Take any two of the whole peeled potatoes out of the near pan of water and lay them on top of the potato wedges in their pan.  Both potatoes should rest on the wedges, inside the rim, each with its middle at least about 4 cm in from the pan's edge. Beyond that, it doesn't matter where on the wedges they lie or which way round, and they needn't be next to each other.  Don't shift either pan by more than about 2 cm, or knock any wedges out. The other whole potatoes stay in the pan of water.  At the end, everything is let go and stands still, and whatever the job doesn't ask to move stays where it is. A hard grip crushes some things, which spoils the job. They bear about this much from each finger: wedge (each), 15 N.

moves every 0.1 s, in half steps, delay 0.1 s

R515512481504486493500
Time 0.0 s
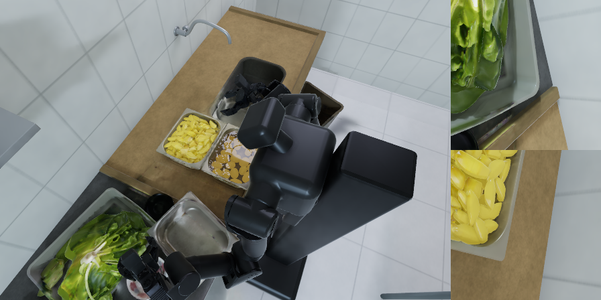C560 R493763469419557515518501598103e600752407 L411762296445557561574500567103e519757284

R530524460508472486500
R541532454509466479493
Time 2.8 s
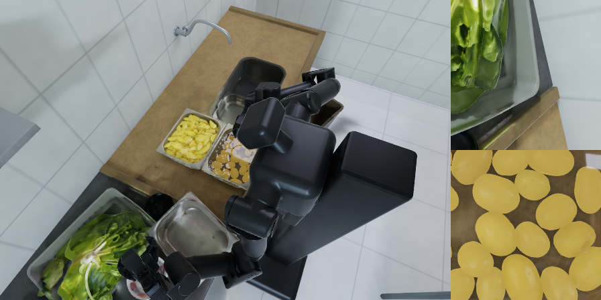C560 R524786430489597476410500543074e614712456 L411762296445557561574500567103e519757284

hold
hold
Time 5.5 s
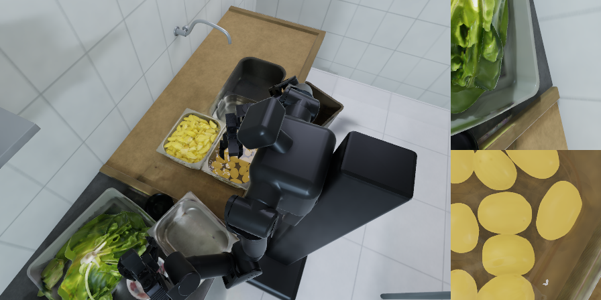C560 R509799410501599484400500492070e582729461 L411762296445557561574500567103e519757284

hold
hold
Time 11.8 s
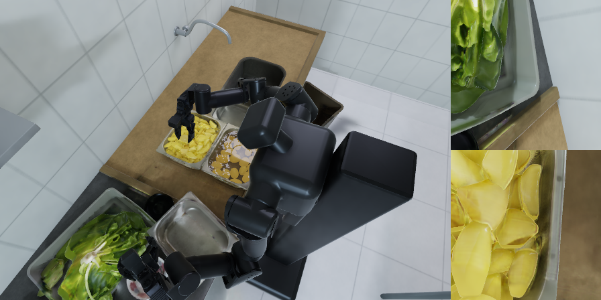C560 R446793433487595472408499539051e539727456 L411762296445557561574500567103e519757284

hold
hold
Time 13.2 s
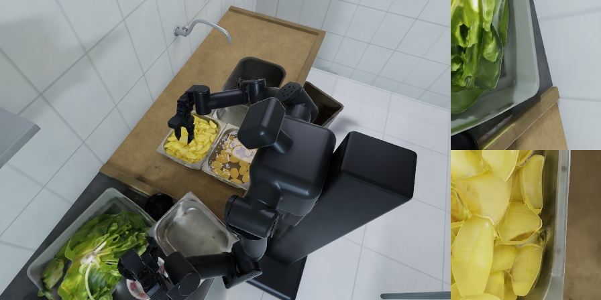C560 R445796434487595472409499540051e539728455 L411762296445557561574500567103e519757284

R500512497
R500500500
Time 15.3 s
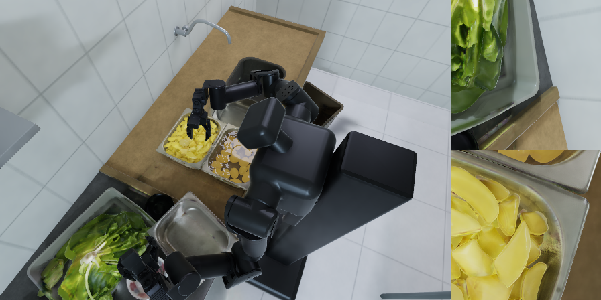C560 R470787430495596473400497509070e557722466 L411762296445557561574500567103e519757284

R570512484506472500500e544476520
R569512486506472500500
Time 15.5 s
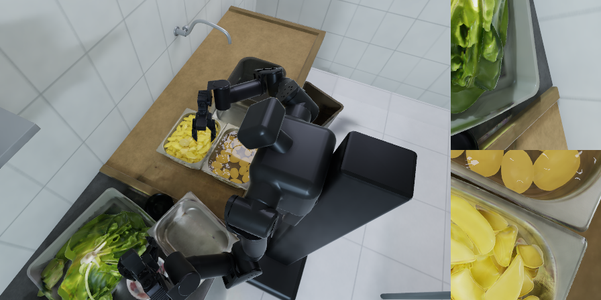C560 R477788428497597474400497499070e561720468 L411762296445557561574500567103e519757284

R570510484504472498500
R569510486503474500500
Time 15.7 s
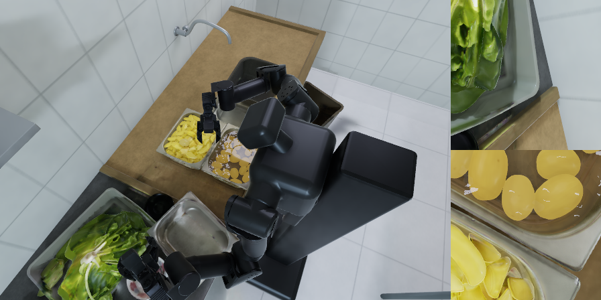C560 R483788427500597475401497489070e565718469 L411762296445557561574500567103e519757284

R568512484503472500500
R569512486504472498500
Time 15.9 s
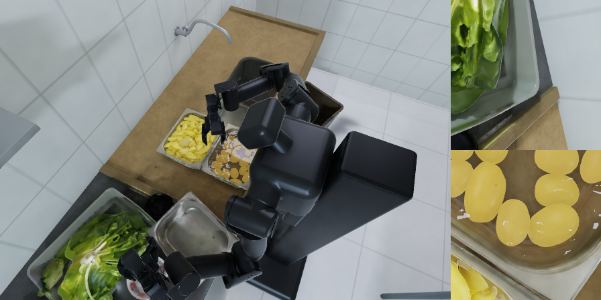C560 R490789425502597476402497479070e569716470 L411762296445557561574500567103e519757284

R570516484504476498500
R570518484503482500500
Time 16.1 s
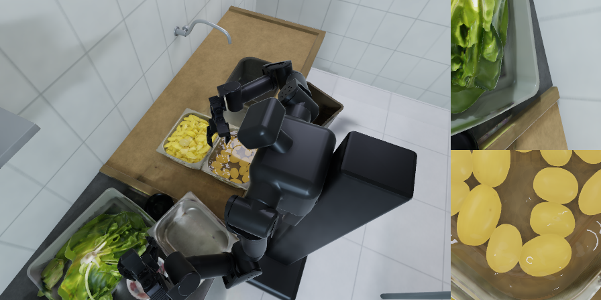C560 R496790423504598478404497471070e572714471 L411762296445557561574500567103e519757284

R565518484503484500500
R551512488501488499500
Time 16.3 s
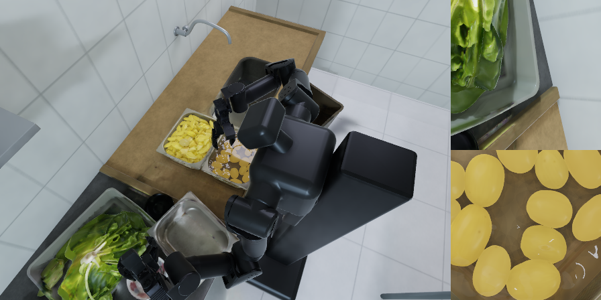C560 R502792422504598480406497465070e575713472 L411762296445557561574500567103e519757284

R537510491501482499500
R527508495503476500500
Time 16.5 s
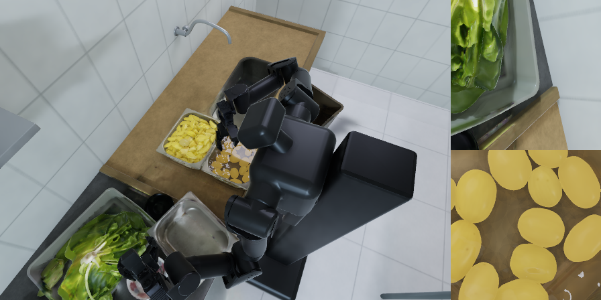C560 R506793421506598480408497460070e577712472 L411762296445557561574500567103e519757284

R523510497503474500500
R521510501504474501500
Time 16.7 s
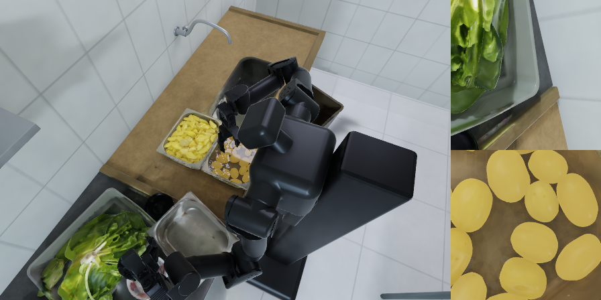C560 R508794420507598482413498451070e577712472 L411762296445557561574500567103e519757284

R513506501503484500500
R511504500503486500500
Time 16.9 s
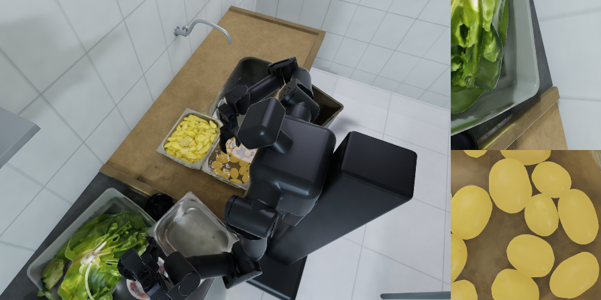C560 R510794420508598483416498446070e577712472 L411762296445557561574500567103e519757284

R511506500503484500500
R513508495503482500500
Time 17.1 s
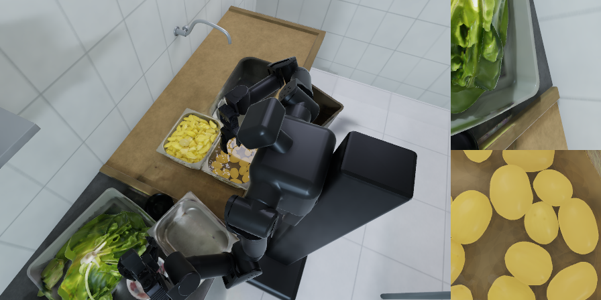C560 R511795420509598485419499441070e577712472 L411762296445557561574500567103e519757284

R506504497503490500500
R506504497500492500500
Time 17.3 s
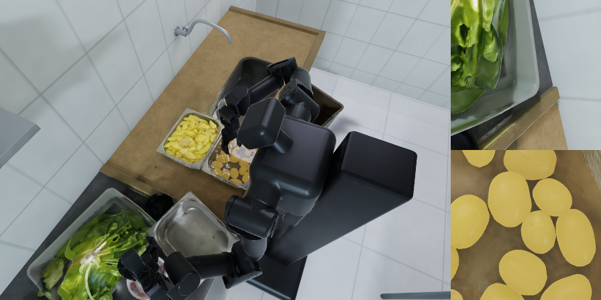C560 R512795420510599487422499437070e576712472 L411762296445557561574500567103e519757284

R507506498500488500500
R508508500503486500500
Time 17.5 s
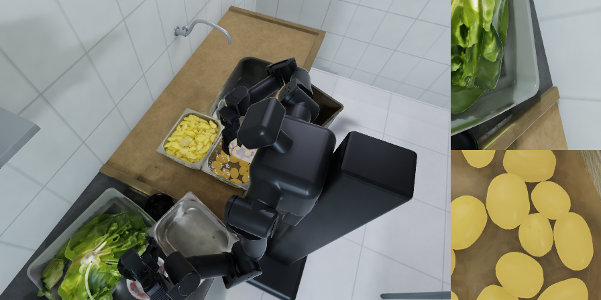C560 R513796420510599487425499434070e576712472 L411762296445557561574500567103e519757284

R507506498503486500500
R506504497500492500500
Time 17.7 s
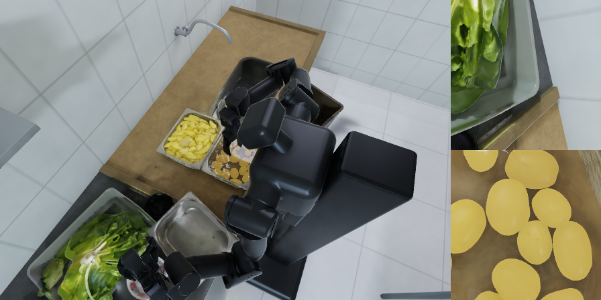C560 R514796420511599488428500431070e576713472 L411762296445557561574500567103e519757284

hold
hold
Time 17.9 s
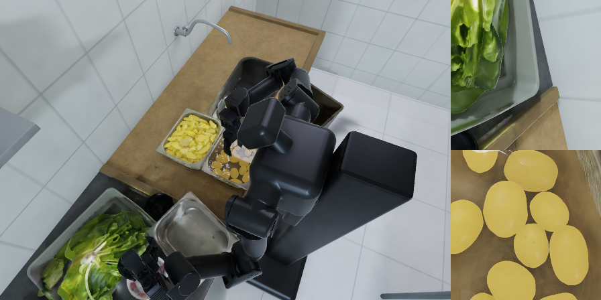C560 R514797419511599488428500430070e576713472 L411762296445557561574500567103e519757284

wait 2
R499514501500494500500
R497524500500488500500
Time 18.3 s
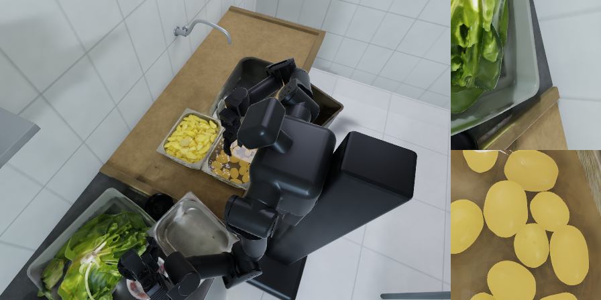C560 R514798420511599489430500429070e575713471 L411762296445557561574500567103e519757284

R498536496500486500500
R500544494500484500500
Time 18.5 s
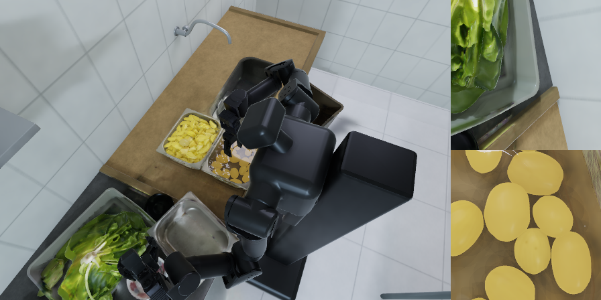C560 R514801420511599490433500425070e574715471 L411762296445557561574500567103e519757284

R504550493500490500500
R504546493
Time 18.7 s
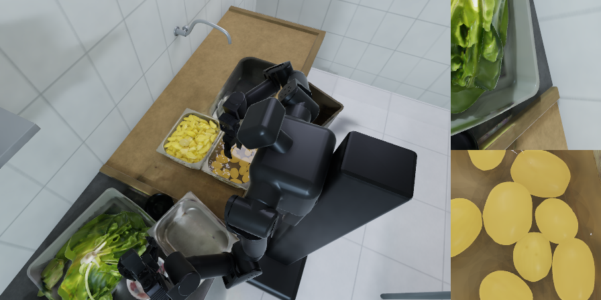C560 R513806419511599490437500423070e573717470 L411762296445557561574500567103e519757284

R510540493
R507526493
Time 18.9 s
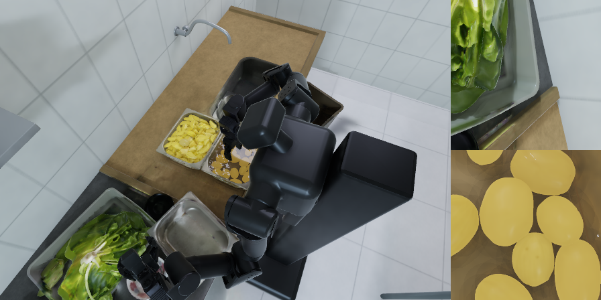C560 R514810419511599490437500423070e572719469 L411762296445557561574500567103e519757284

R506520494
R503518494
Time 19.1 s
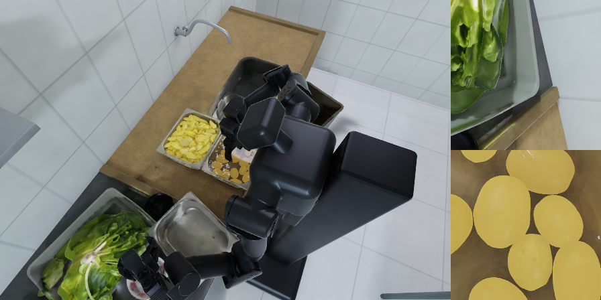C560 R515812419511599490437500423070e572719469 L411762296445557561574500567103e519757284

R504518496
R504516496
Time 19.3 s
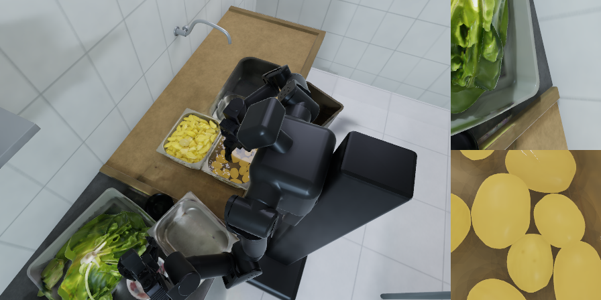C560 R515814419512599490437500423070e572720468 L411762296445557561574500567103e519757284

R503514497
R501512496
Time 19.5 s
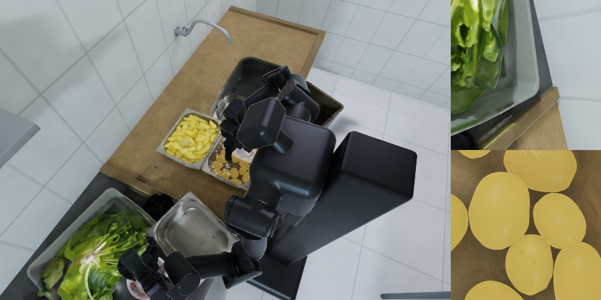C560 R515815419512599490437500423070e572721468 L411762296445557561574500567103e519757284

R501512496
R503510494
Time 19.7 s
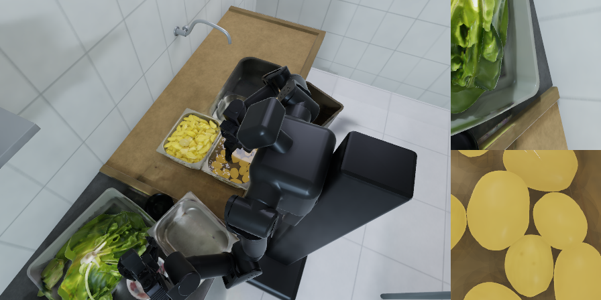C560 R515816419512599490437500423070e572721468 L411762296445557561574500567103e519757284

R503508494499500499494
R501506496499500499494
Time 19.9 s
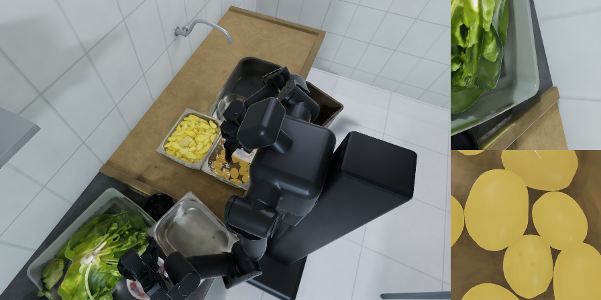C560 R515817418512599490437500423069e572721467 L411762296445557561574500567103e519757284

R500502497500500500488
R500500497500500500488
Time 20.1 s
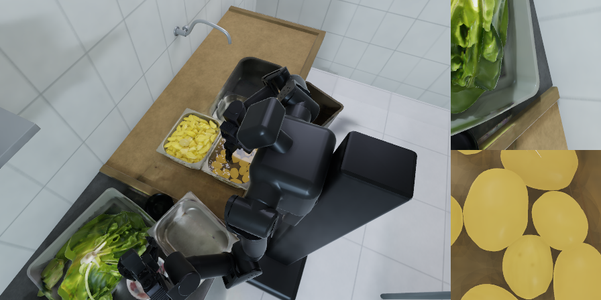C560 R515817418512599490437500423064e572722467 L411762296445557561574500567103e519757284

R500500497500500500488
R500500497500500500488
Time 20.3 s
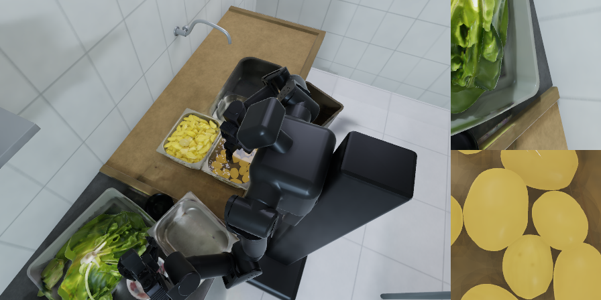C560 R515817418512599490437500423056e572722467 L411762296445557561574500567103e519757284

R500500497500500500488
R501500499500500500494
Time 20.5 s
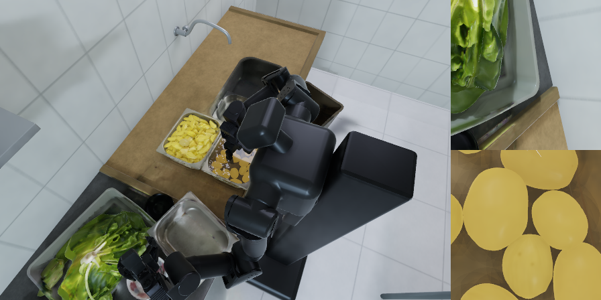C560 R515817418512599490437500423055e572722467 L411762296445557561574500567103e519757284

R500488500499500499494
R497476500499500499494
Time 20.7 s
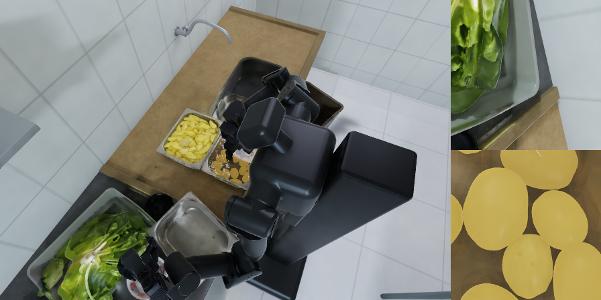C560 R516817418513599490437500423055e571721467 L411762296445557561574500567103e519757284

R490458507501500501504
R487446510
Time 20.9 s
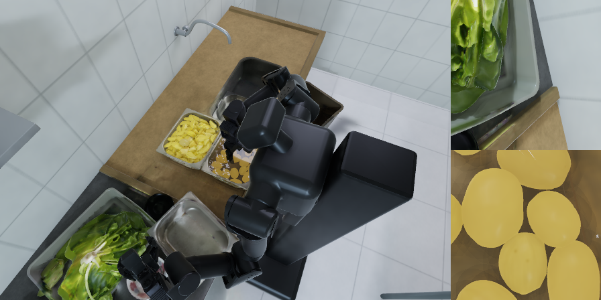C560 R516813418513599490437500422055e572720468 L411762296445557561574500567103e519757284

R485438513
R482436516
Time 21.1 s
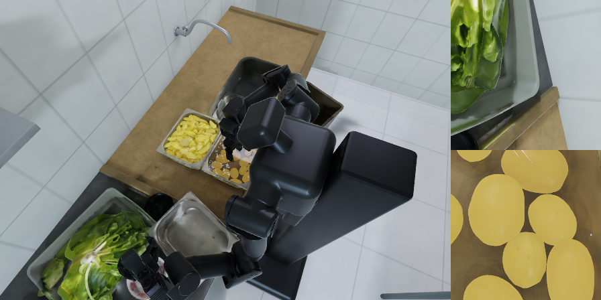C560 R515807418513599490437501422055e572718469 L411762296445557561574500567103e519757284

R474436519499514501500
R468438522496526502500
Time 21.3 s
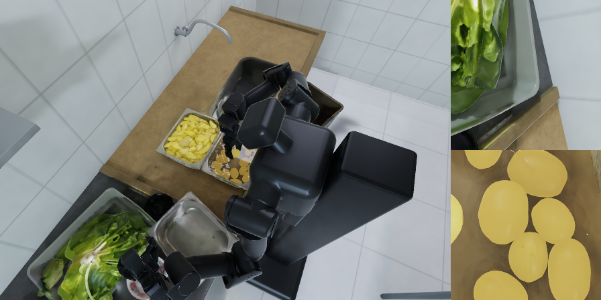C560 R513801419513598488434500425055e572716470 L411762296445557561574500567103e519757284

R461444529496530502500
R457450533497530503500
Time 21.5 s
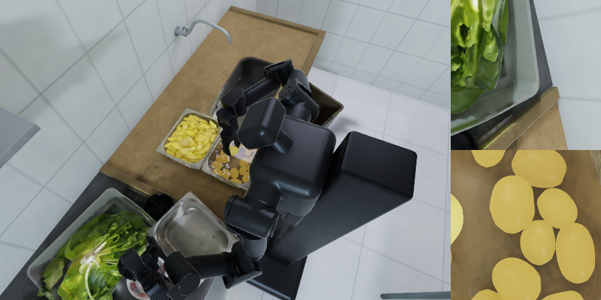C560 R510796421512598485426498432055e573713471 L411762296445557561574500567103e519757284

R448458536499530501500
R447466538497530500500
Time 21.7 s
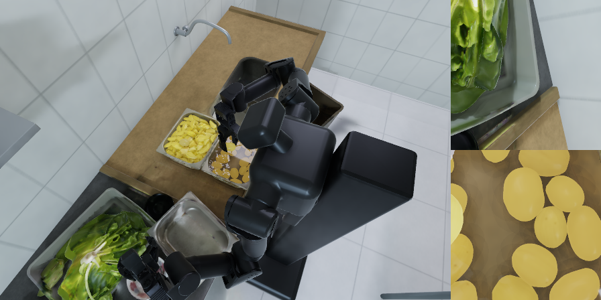C560 R506792424510598483420498441055e573712472 L411762296445557561574500567103e519757284

R441476538496530502500
R440482539496530502500
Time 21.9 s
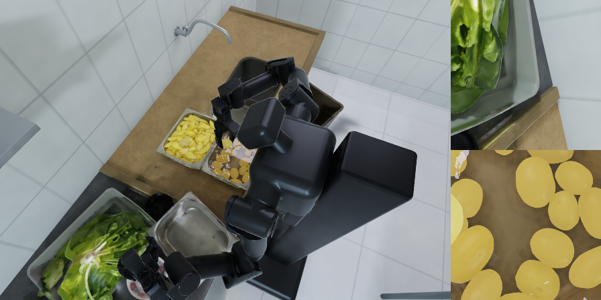C560 R500789428508598480414497450055e572712472 L411762296445557561574500567103e519757284

R437490540496530502500
R436494538496530502500
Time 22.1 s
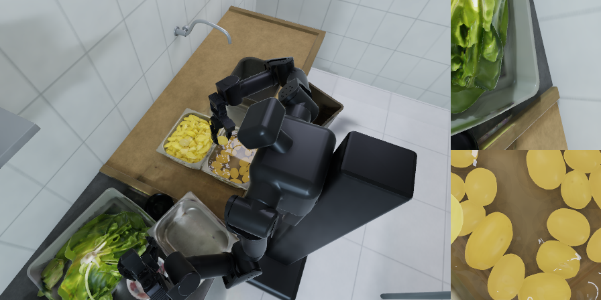C560 R494788431506597477409496459055e570712472 L411762296445557561574500567103e519757284

R437496537496532499500
R437496537494532500500
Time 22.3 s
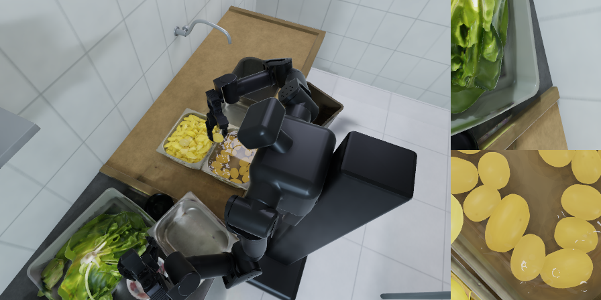C560 R489789435504597475405496470055e568713472 L411762296445557561574500567103e519757284

R439496538496530502500
R440496539496530502500
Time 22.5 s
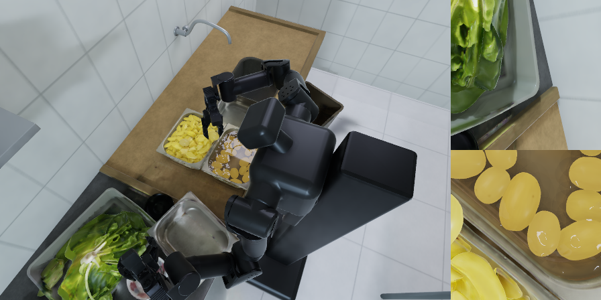C560 R483789438502596473402496480055e565714471 L411762296445557561574500567103e519757284

R439494535494530500500
R437494537494530500500
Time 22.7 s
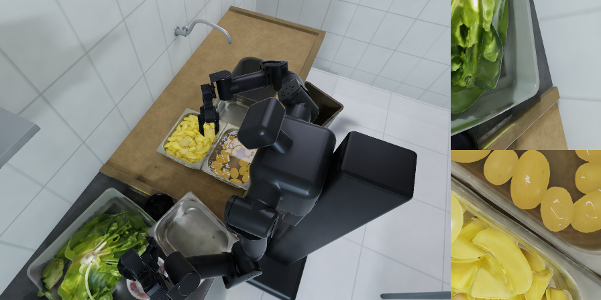C560 R477789442499596471401496491055e562716470 L411762296445557561574500567103e519757284

R434498540496526502500
R437500540497522500500
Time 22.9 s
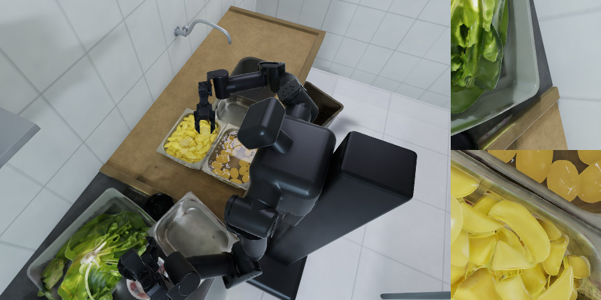C560 R471789445496595470400496500055e559717469 L411762296445557561574500567103e519757284

R441502535497518500500
R455498526499514501500
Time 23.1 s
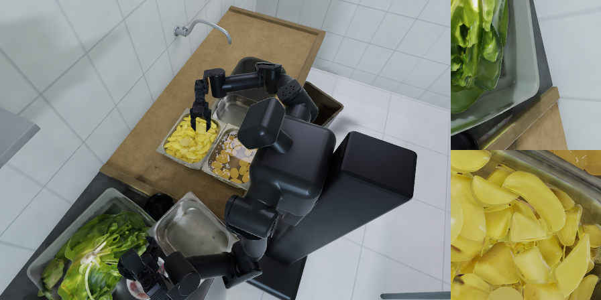C560 R466790449495595469400497507055e555718468 L411762296445557561574500567103e519757284

R468498519497520500500
R473500516496526502500
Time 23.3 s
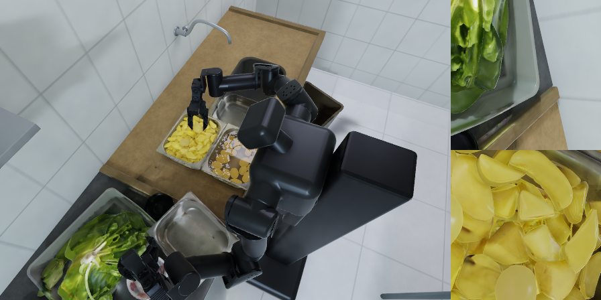C560 R463790451493595469401497513055e553718467 L411762296445557561574500567103e519757284

R478502512494530500500
R482506510494530500500
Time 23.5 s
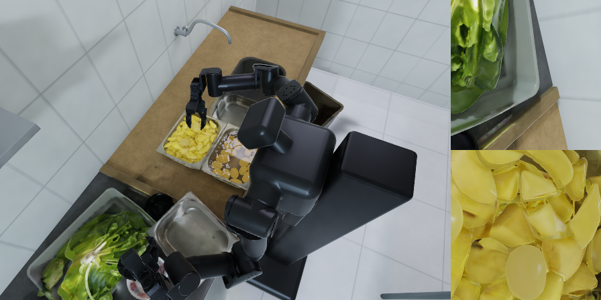C560 R460790452490594468403497524055e552719467 L411762296445557561574500567103e519757284

R487502505497516500500
R490502504497514500500
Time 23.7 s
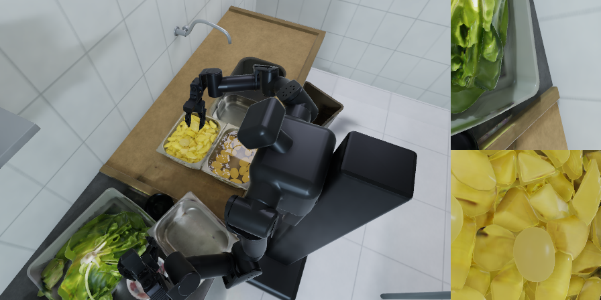C560 R459791453487594468405498531055e552720466 L411762296445557561574500567103e519757284

R487502507497518500500
R487502507497518500500
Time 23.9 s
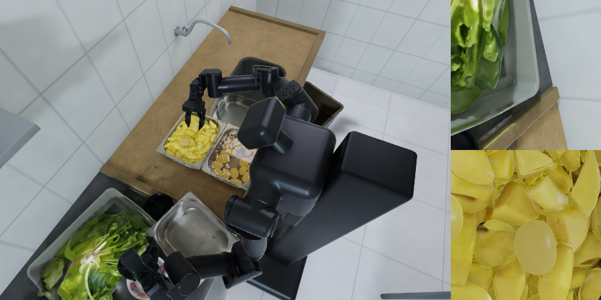C560 R458792454486594468407498537055e552720466 L411762296445557561574500567103e519757284

R490500502497510500500
R490500502497510500500
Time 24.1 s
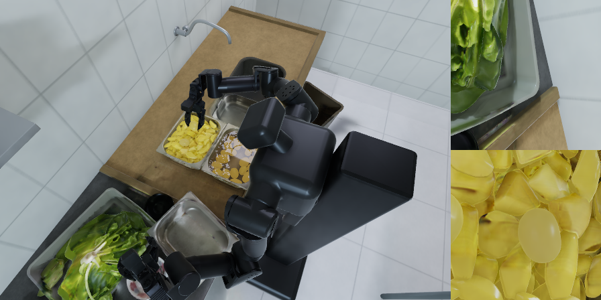C560 R457792454484593468409499540055e552721466 L411762296445557561574500567103e519757284

R492502506497514500500
R490502507497516500500
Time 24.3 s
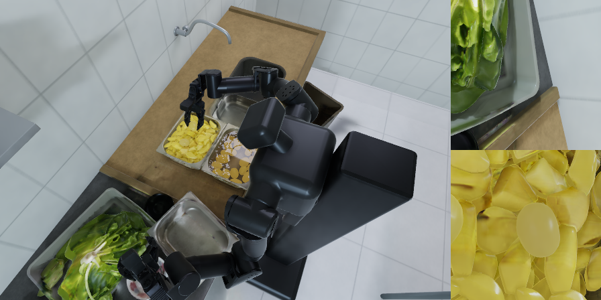C560 R456792454483593468411499545055e552721465 L411762296445557561574500567103e519757284

R490502504497514500500
R492500500499508501500
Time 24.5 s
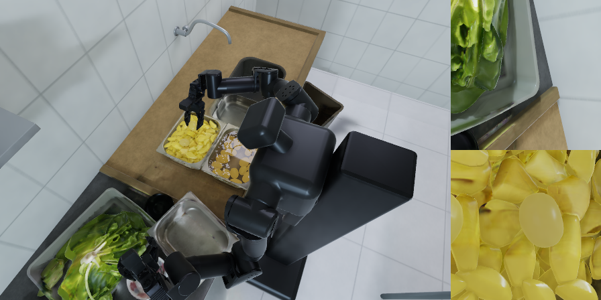C560 R456793455482593468413500550055e552722465 L411762296445557561574500567103e519757284

hold
hold
